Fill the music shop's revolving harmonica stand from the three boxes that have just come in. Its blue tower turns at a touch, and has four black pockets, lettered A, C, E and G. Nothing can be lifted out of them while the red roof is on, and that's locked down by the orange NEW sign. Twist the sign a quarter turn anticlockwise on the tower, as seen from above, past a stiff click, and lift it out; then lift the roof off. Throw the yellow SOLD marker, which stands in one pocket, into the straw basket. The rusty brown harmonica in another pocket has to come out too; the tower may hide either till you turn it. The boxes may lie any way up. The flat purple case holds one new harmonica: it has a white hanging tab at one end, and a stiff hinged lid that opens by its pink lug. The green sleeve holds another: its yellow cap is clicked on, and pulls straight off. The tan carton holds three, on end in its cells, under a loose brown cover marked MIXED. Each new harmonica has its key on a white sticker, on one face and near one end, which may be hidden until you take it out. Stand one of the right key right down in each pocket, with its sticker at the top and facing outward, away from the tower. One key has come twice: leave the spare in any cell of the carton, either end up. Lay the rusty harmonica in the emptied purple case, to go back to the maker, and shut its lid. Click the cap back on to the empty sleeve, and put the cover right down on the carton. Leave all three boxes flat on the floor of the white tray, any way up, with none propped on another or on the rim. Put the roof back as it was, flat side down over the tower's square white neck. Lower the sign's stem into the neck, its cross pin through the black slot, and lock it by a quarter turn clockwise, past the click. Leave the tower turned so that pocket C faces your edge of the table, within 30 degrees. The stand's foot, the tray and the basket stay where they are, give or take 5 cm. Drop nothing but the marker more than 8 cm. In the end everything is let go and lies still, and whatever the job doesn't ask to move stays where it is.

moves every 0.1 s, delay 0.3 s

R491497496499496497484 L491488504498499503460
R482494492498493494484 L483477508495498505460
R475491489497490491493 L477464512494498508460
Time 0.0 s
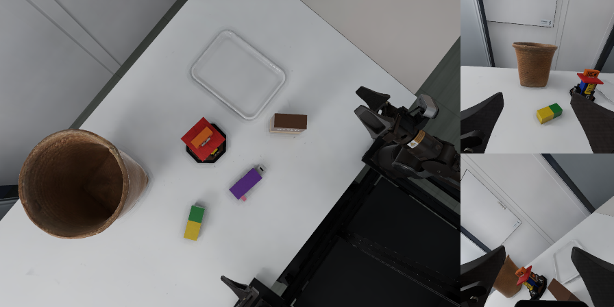C587 R575665288418489557533572561100 L488678173424512564564495577100

R480492491498492493500 L481466509497499509460
R479494491498492492500 L481469515497501509460
R476495490497491490500 L479472521496503509465
R472494488497490489500 L476469526495504510481
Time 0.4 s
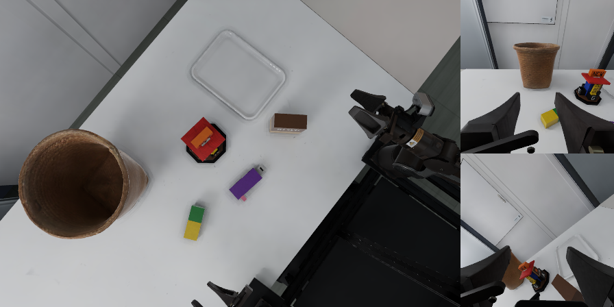C587 R570663286414495551533572562085 L483673175423514562562502578044

R479495491498492492500 L482473520498503508500
R479497491499493491500 L483477524498505508500
R477498490499492489500 L482482530498506507500
R473497488499491488500 L480482536498508507500
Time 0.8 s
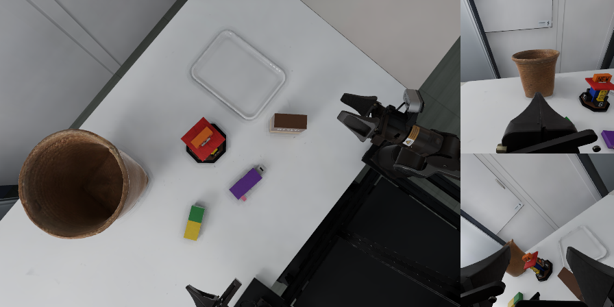C587 R563661283410505542533571562085 L477666182423512563564512576000

R479498491500493491500 L485484527499506506500
R478500492500493490500 L488488531499508505500
R475502491500493488500 L488493536499510504500
R472501490500492486500 L487495543500512504500
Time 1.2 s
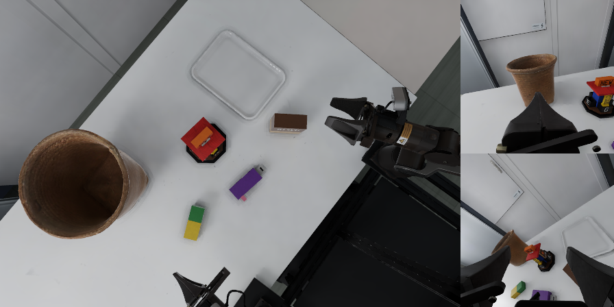C587 R556660280407516534535570562085 L471662190426511567567519571000

R479501492501494489500 L492494533501510504500
R478503492501495489500 L494498534501510503500
R475506492500495488500 L494502537501512501500
R471506492500495486500 L494506542501514501500
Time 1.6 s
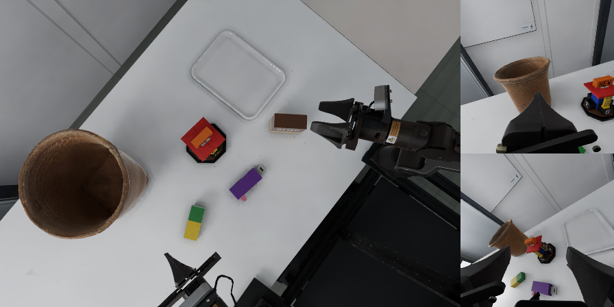C587 R548660277408528527539567564085 L466663201433513573574525563000

R478504494501496490500 L497503532502511501500
R478506495502497489500 L499506531502511500500
R474510494502497487500 L500511534502512499500
R469510494502497486500 L501515539502515498500
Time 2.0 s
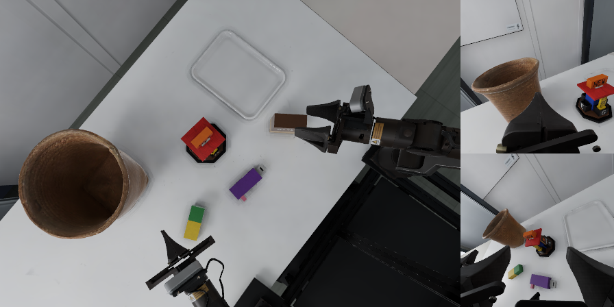C587 R540662275411540521543562566085 L463666212442514580581526553000

R477508496502498489500 L502510530502511498500
R476511496503498488500 L505512528503512497500
R472511495504499487500 L506517530503513496500
R466514495505499486500 L507523533503515495500
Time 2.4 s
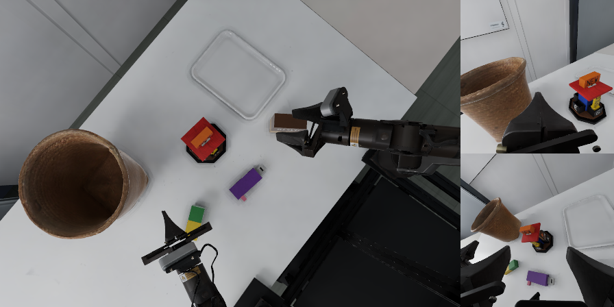C587 R531665273417552519549554568085 L462672222453516587587525542000

R477511497504500490500 L506514524502511497500
R476513497505501490500 L509515522503512496500
R470516496507501488500 L511519523503513494500
R464518495509502487500 L513525526503515493500
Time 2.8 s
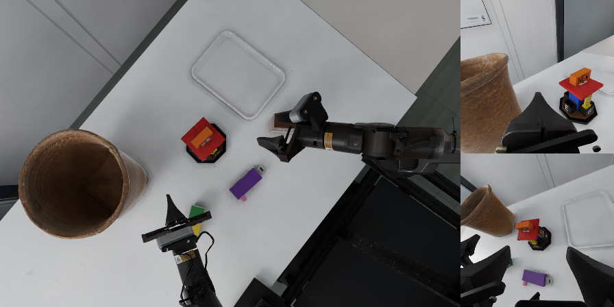C587 R522669271424562520555545570085 L463680231466518592593520530000

R463520494511503488500 L515528523503515492500
R464521494512504489500 L517527521503515491500
R464521494512505490500 L518527519503514491500
R476514497509504493500 L514516514503510493500
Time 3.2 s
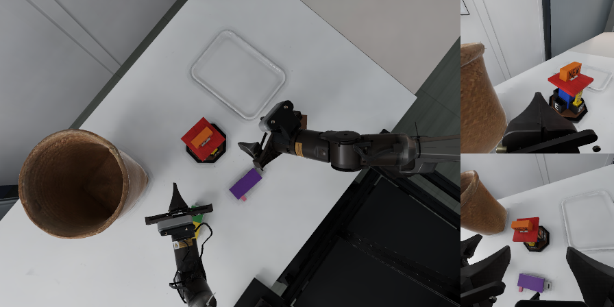C587 R512675269433570525561532573085 L466689238480520596597514518000

R477513495510504495500 L511510515503508495500
R476513493511505496500 L509507517503506496500
R474514492512505497500 L508507518503506496500
R478513493511505497500 L508506516503505496500
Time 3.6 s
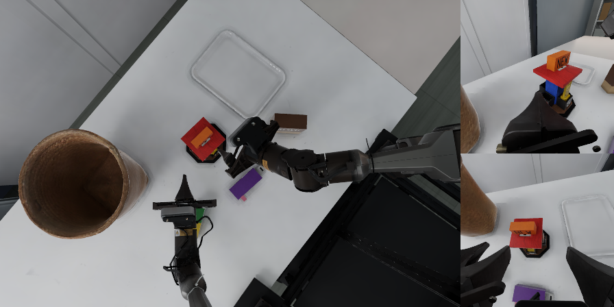C587 R501681266442573535566517573085 L470699243494520598600505505000

R486508498508504498500 L506502511503503497500
R489506501506503499500 L504498507502502498500
R491506503505502500500 L503496504
R490506503504502500500 L501495503
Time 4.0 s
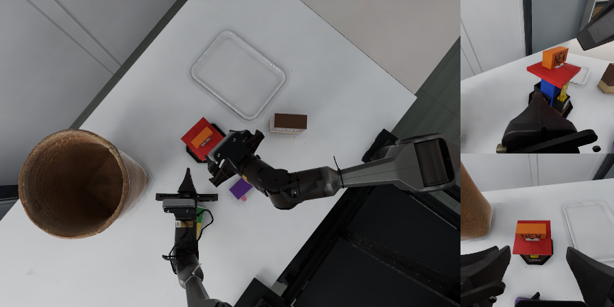C587 R493687263445571545569507572085 L472703247500520598600501500000

R491506502504502500500 L501496503
R492505501504502500500 L502496503
R493504501504501500500 L502496503
R494504502504501500500 L502496503
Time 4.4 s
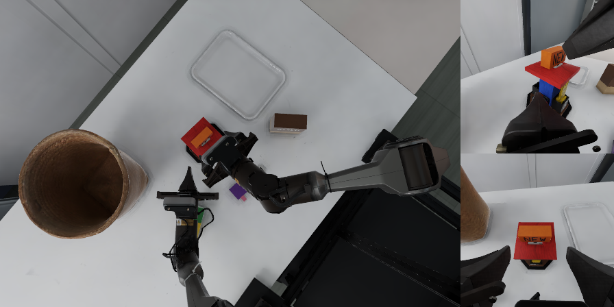C587 R490689263447569549570504571085 L473703248501520598600501499000

R494504502504501500500 L502496503
R496502502503501500500 L501496502
R498500501 L501496502
R499498501 L500497501
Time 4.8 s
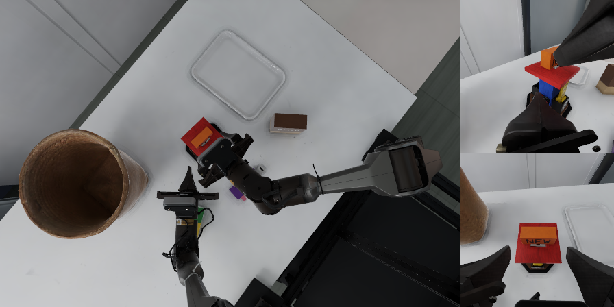C587 R487691263447568551571503571085 L473703248501519598600500499000

R499497501 L500498501
R500498501 L501498501
L501498501
L501498501
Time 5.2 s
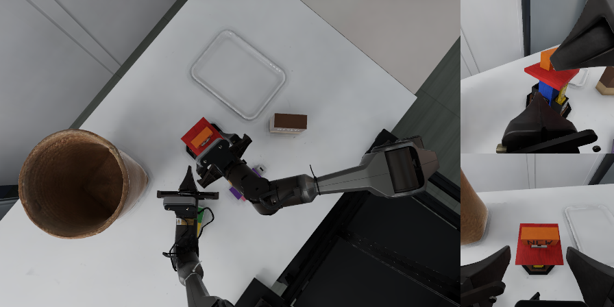C587 R486692263447568551571502571085 L473703248501519598600500499000

L501498501
L500498501
hold
hold
hold
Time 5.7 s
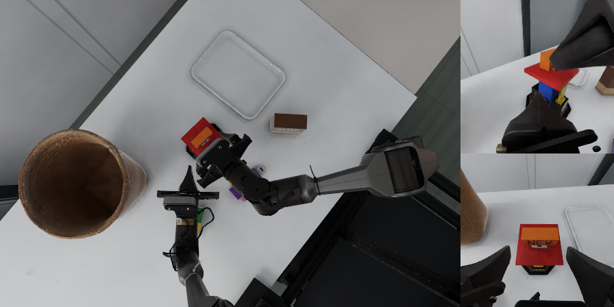C587 R487692263447567552571502570085 L473703248501519598600500499000

hold
hold
hold
R496502505 L499495504501499501500
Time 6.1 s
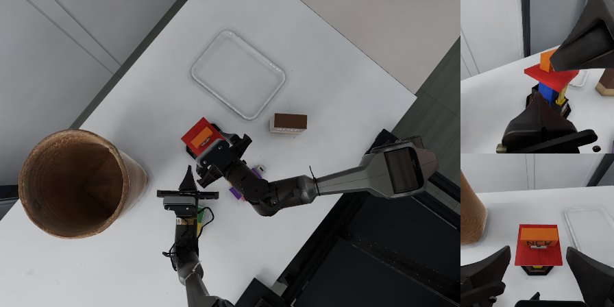C587 R487692264447567553571501570085 L473702249502518598600500498000

R493504509 L498491507501499502500
R493504508499500499500 L498491507
R493506509 L498493504
R494506509 L497496501
R494507508 L497497500
R494507507 L497497500
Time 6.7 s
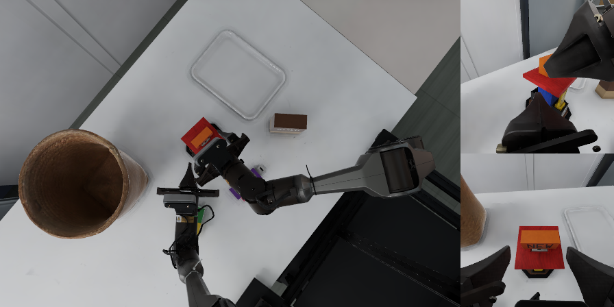C587 R485693265448567553572501570085 L473701250502517599600501498000

R494507506 L497497500
R494507506 L497497500
R494506505 L497498500
R496503503
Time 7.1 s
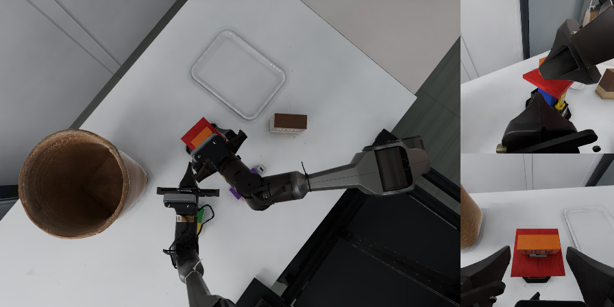C587 R484695267449567554572500569085 L473701251502517599600501498000

R497502502
R498501502
R498500502
R498501502
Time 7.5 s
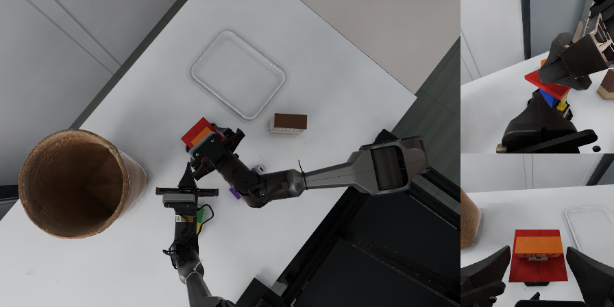C587 R483696268449567554572500569085 L473700251501517599600501499000

R498501502
R498500502
R498500502
R498500502
R499501502
R499501502
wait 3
R499501500499499500460
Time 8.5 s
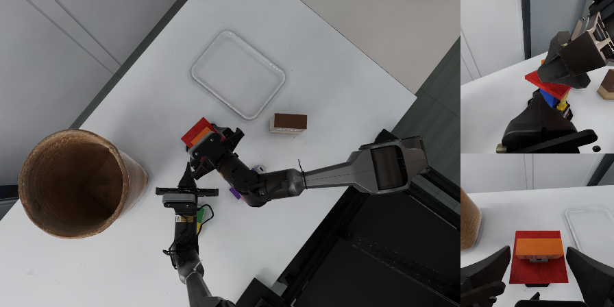C587 R482696268448567553572500569085 L472700251501517598600501499000

R500501500500500500460
R500501500500500500460
R500501500500500500460
R500501500500500500460
R500501500500500500460
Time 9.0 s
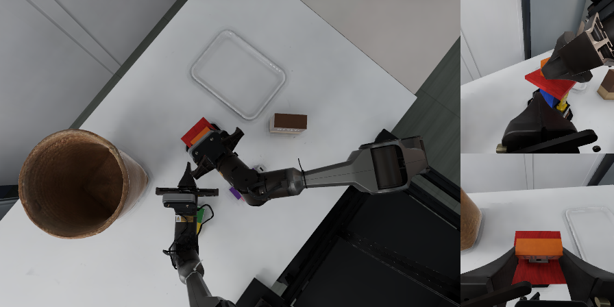C587 R482696269448567553572501570060 L472700251501517598600501499000

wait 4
R500500500500492500490
R500500500500483501490
R500500500501477500490
R499500499501474500490
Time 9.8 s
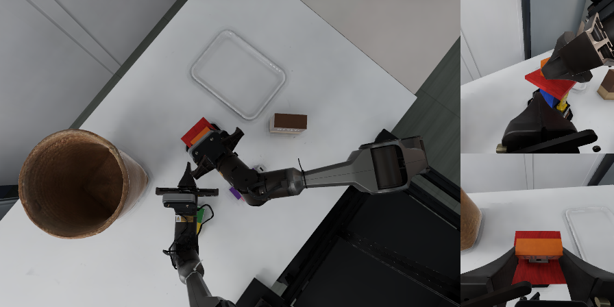C587 R482696269448567552571501570060 L472700251501517598600501499000

R499499499502474500490
R499499499501474501490
R498499499501474501490
R498498499501473502490
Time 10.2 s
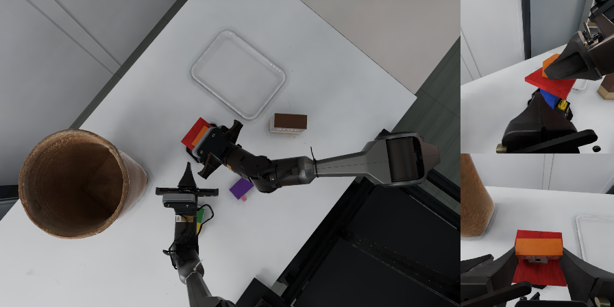C587 R482696269437567539553501585060 L472700251501517598600501499000

R498498499501473502490
R498499499501477501490
R497498500501482502490
R498499499501483502490
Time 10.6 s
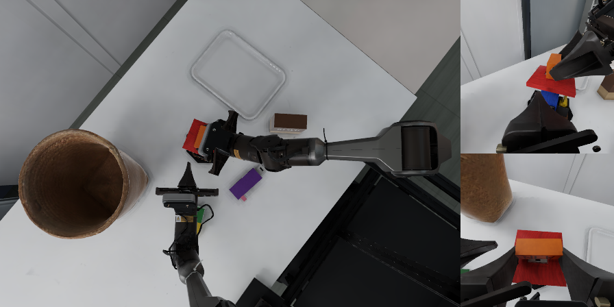C587 R482696269429568519527501596060 L472700251501517598600501499000

R498498499501486502490
R498498498501483502490
R498498497501480502490 L500501506
R497498497501476502490 L500502512
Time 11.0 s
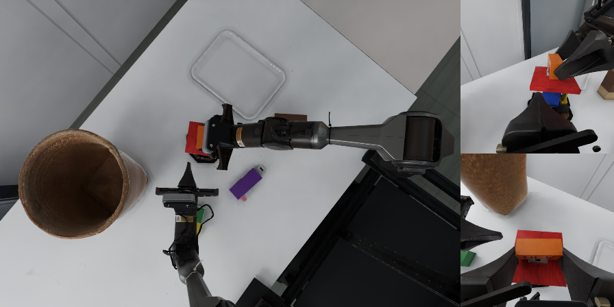C587 R482696268426568503505501600060 L472700251501517598600501499000

R497497497500483502490 L500504517
R497497496500490502490 L501507518
R497497496500496501490 L502509515
R497497497 L502508513
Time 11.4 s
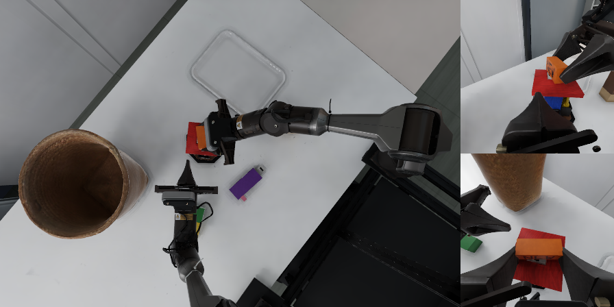C587 R482696268427567487484501599060 L472699253500516599600503499000

R497497497499497501490 L500507509499501499500
R497497497499495501490 L499507507499503499500
R497497497500493501490 L498508506498504499500
R497497497500492501490 L498509505498506499500
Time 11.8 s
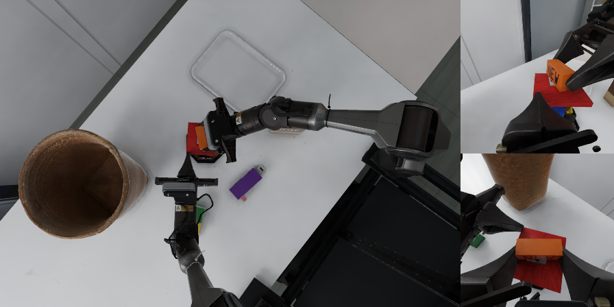C587 R482696268427567484479501598060 L472699258500516599600503499000

R497497497500491501490 L498510505498507500500
R497497497499490501490 L497510504497507500500
R497497496499490501490 L497511504497507499500
R497497496499490502490 L498511504497507499500
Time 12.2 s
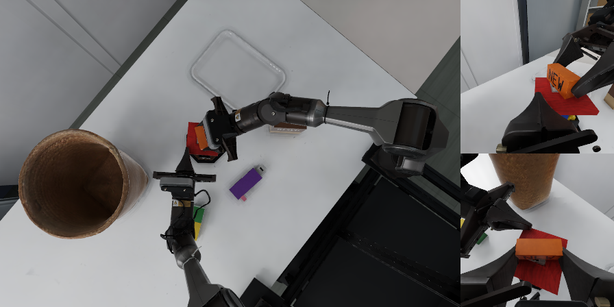C587 R482696268429567479472500596060 L471698261505515599600503495000

R497497496500490502490 L498511505498507499500
R497497496500490502490 L499511505498507499500
R497496496500490501490 L500512505497507499500
R497496496500490501490 L500512505497507499500
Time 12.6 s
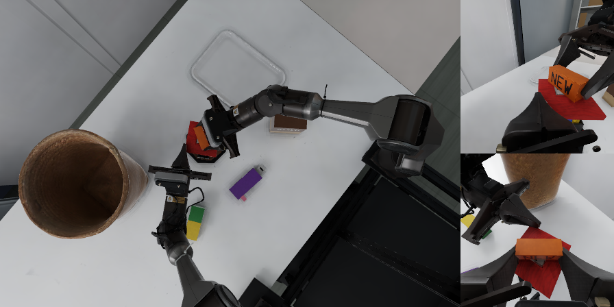C587 R482696268431567472462501593060 L469698263511515598599504488000

R497496496500491502490 L501512505497507499500
R497496496500491502490 L502513504497507498500
R497496496500491502490 L502513504497507498500
R497496496500491502490 L503513504498506499500
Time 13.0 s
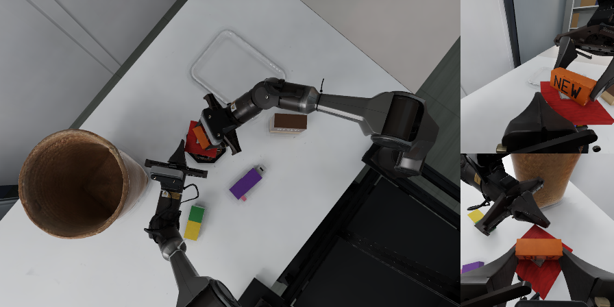C587 R482696268434567465454501589060 L468698266518515597598504481000

R497496496500494502490 L503513502498504499500
R497496496500496502490 L503513499498503499500
R497496496 L503513498497502499500
R497496496 L503513498497502499500
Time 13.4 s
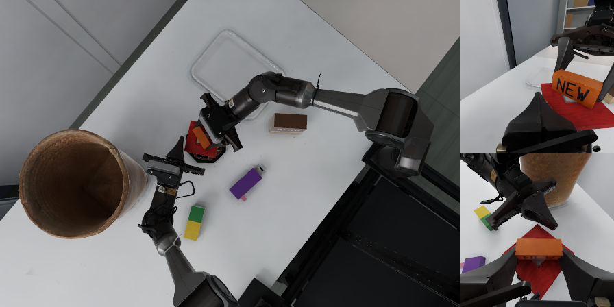C587 R482696268437567459446501584060 L468698268523515596597504476000

R497496496 L503513498497502499500
R497496496 L503513498497501499500
R498496497 L503513498498501499500
R498497498 L503513498498501499500
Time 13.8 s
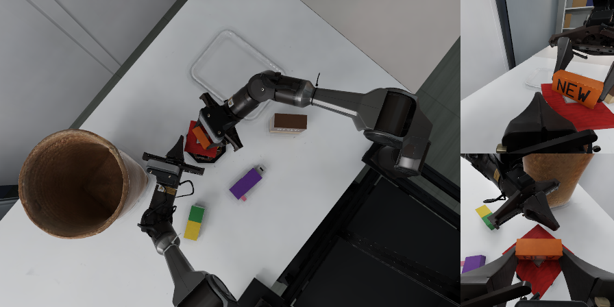C587 R482696268438566459445501584060 L468698269524515596597504475000

R498497498 L503513498498501499500
R498497498 L503513498497501498500
R498497498 L503513498497501498500
R498497498 L503513498
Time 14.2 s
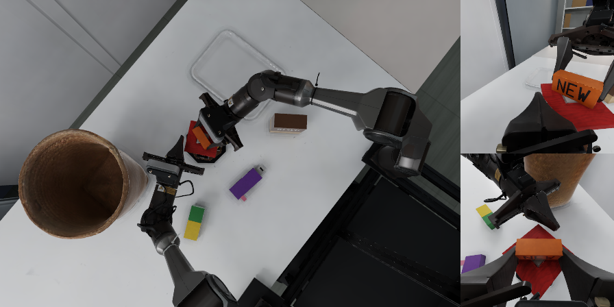C587 R482696268438566458444500583060 L468698269524515596597504475000

R498497498 L503512498
R498497498 L503512498
R498497499 L503513498
R498497499 L503513498
R498497499 L503512498
R498498499 L503513498
R498498499 L500511487
R498498499 L497509476
R499498499 L498508466495500500500
R499498499 L499505463493500501500
R499498499 L502498473495500502500
R499498499 L505494479495500503500
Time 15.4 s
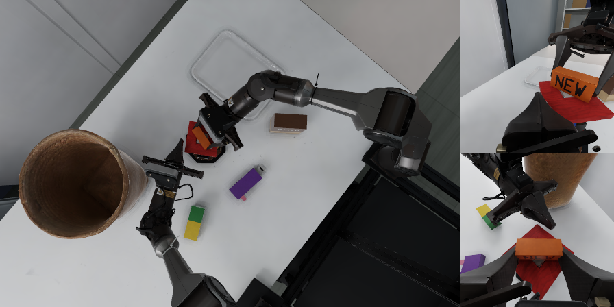C587 R482696268438566458444500583060 L467700263524518595597501475000

R499498499 L508496482493499503500
R499498499 L508498483492498503500
R499498499 L506500485492497502500
R499498499 L504500487493498501500
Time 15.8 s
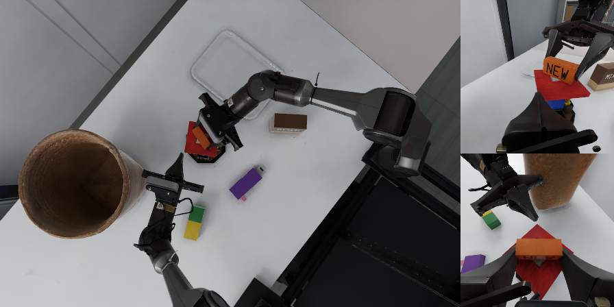C587 R482696268438566458444500583060 L468699256524523594597501475000

R499498500 L502501490495498501500
L503502494495498501500
L505504497495498501500
L507504500495498501500
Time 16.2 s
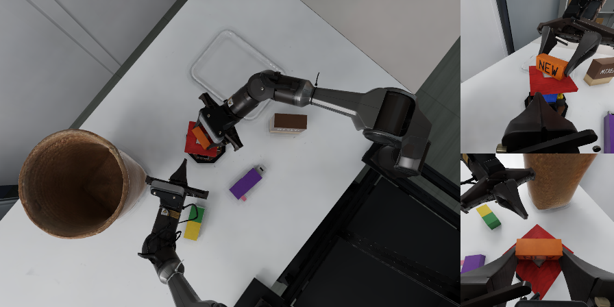C587 R482696268438566458444500583060 L471698252522530593597502476000

L508504501495499501500
L507503500496500500500
L505502499
L503502499
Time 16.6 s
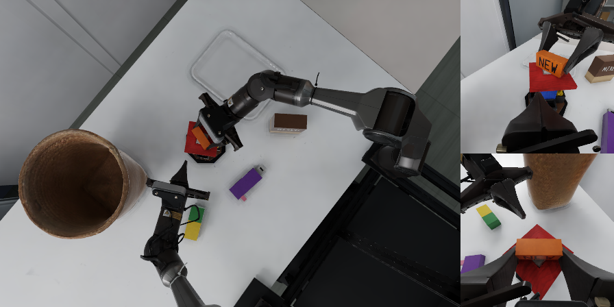C587 R482696268438566458444500583060 L471698252519535592598503479000

L503501499
L503501499
L503501499
L503501499
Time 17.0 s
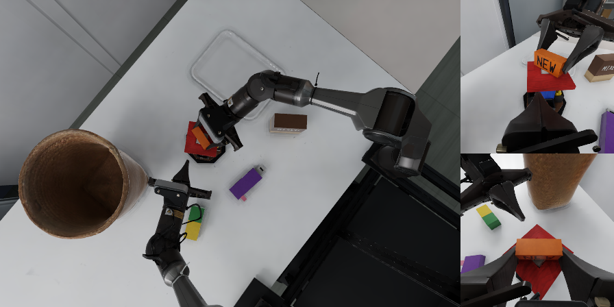C587 R482696268438566458444500583060 L472699252519537591598502479000

L503501499
L502501499
L502501499
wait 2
L503504505500497500500
L504509512500494500500
L503509516500494500500
L501507516501495500500
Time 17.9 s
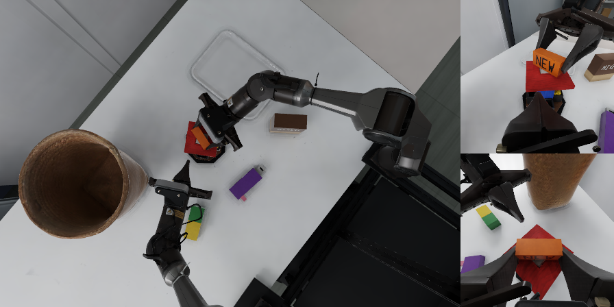C587 R481696268438566458444500583060 L472699252519537591598502479000

L497506511
L493504508500499500500
R500500499500499500490 L491502508
L491502508500502500500
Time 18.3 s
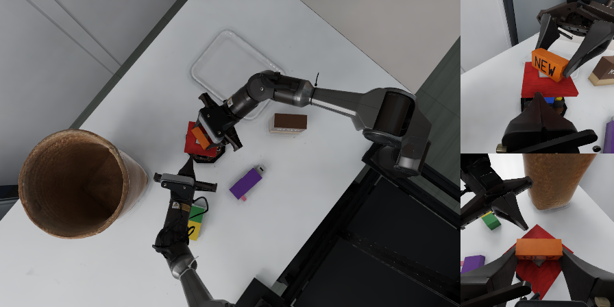C587 R481696268438566458444500583060 L474701256514537592599502484000

R500500500500498500490 L492502508
R501500499 L493502508500503500500
R501500499500497499490 L494502508500503500500
L495502508500503499500
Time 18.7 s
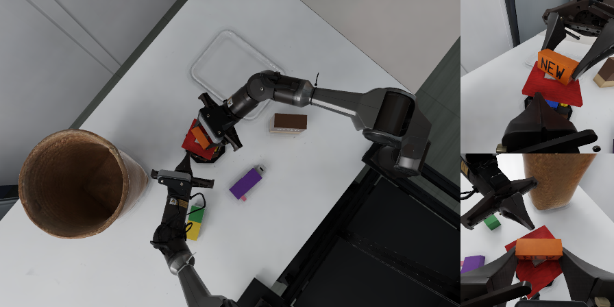C587 R481696268438566458444500583060 L472701258514537592599503484000

L496502509500503499500
R501500499499498500490 L497502509500503499500
R501500500500497500490 L498502509501504499500
L499501509501504499500
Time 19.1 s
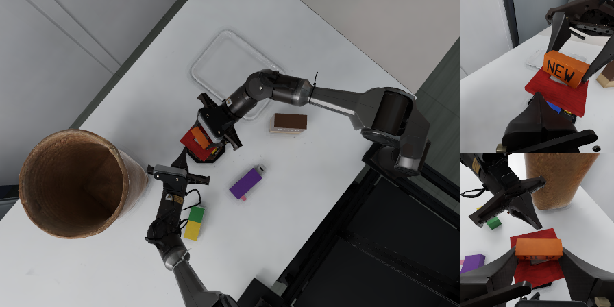C587 R481696268439566457442500582060 L469701261515538591598503482000

L500501509501504499500
R502500500500497500490 L501501509500503499500
R502500499500497500490 L501500509500503499500
L502500509501503499500
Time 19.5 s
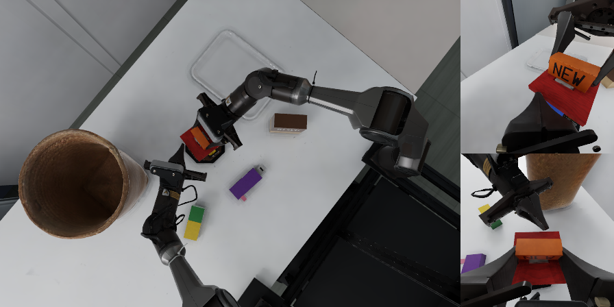C587 R481696268439566456441501581060 L468701264517538591598503480000

R501502500 L503501507501503499500
R501503500 L504501505501503499500
R501503500 L505501504
R502503499 L505501503
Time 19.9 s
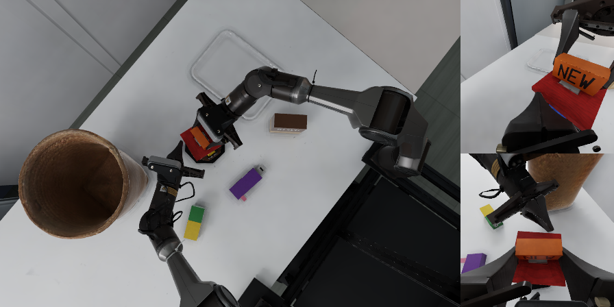C587 R481695268440566455440500580060 L467701266518538591598503479000

R502502499 L505501503
R501503500 L505501503
R501503500 L506501502
R502502499 L506501502
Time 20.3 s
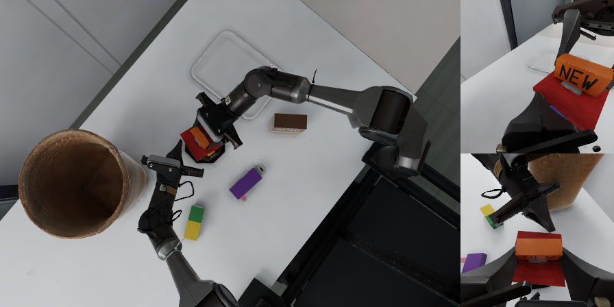C587 R481695268440566454440500580060 L466701266518538591598503479000

R502503499 L506501502
R501503499 L506501502
R501503500 L506501502
R501502499 L505501502
R501502499 L505501502
R501502500 L505501501
R501503499 L505501501
R501503499 L505501501
R501502499 L505501501
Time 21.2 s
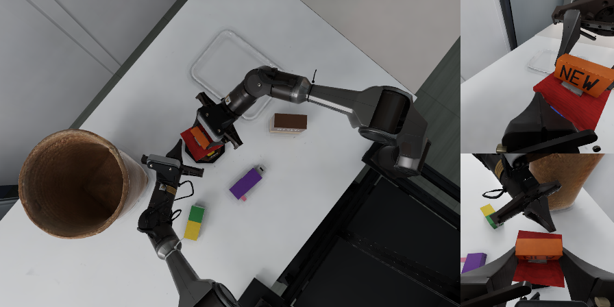C587 R481695268440566454440500580060 L466702266519537591598503478000

R501502499 L505501501
R501503499 L505501501
R501503499 L505501501
R501502499 L504500501
R501503499 L504500501
R501502499 L504500501
R501502499 L504501501
R502498499 L501497490
R502495499 L499493481
R501495499 L499494482
R501492499 L496492480
R502491500 L491490480
R502490500 L488490479499497502500
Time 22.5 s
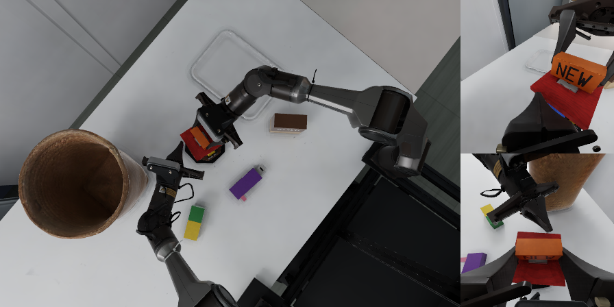C587 R481695268440566454439500579060 L468701264522537590597501476000

R502491500 L485490481499497503500
R502489500 L483492486499495503500
R503488500 L483495490500495502500
R503486500 L485496493500495502500
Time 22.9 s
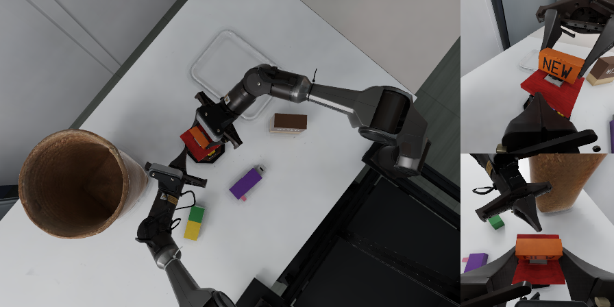C587 R481693268441566454439500579060 L470699260526537589596500472000

R504487500 L484496494500495502500
R505492501 L484496494500495502500
R507498502 L484496494500495502500
R507502502500499497490 L484496494500495502500
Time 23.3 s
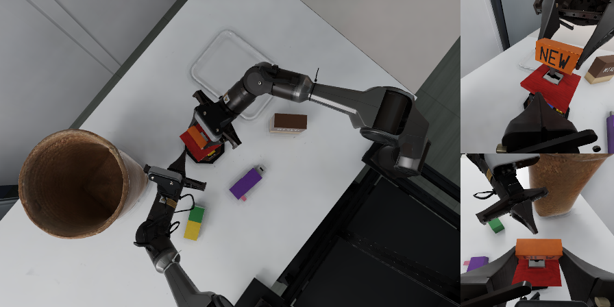C587 R480688267439564454439499579060 L470699258526537589596500472000

R507504502501499497490 L483496494500494502500
R507505503501499497490 L483497494500494502500
R507507503501500497490 L483497494499494502500
R507507503501500496490 L483496494500494502500
